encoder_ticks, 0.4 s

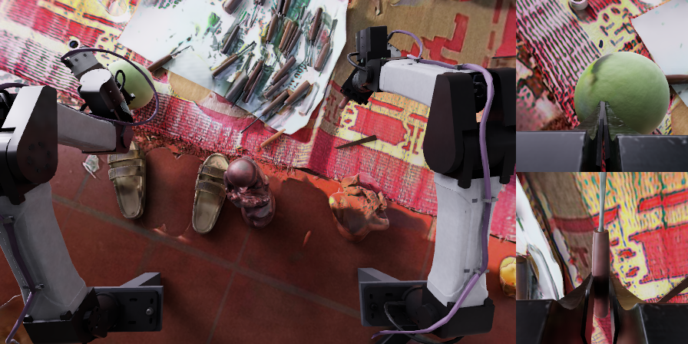R joints 6 157 102 -15 14 40, 515 -268 78, 36 -20 -91, -59 -81 -6, 14. L joints 2 148 65 56 -26 -14, 517 385 139, 78 47 -41, 53 -85 2, 0. Camera 177 12 835, 15 -1 -99, -2 -100 1
2111,3832,3214,1874,2203,2503,14,2072,3737,2786,2689,1747,1886,0

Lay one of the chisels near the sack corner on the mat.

2014,3796,3188,1934,2122,2250,0,2121,3769,2737,2705,1839,1931,0
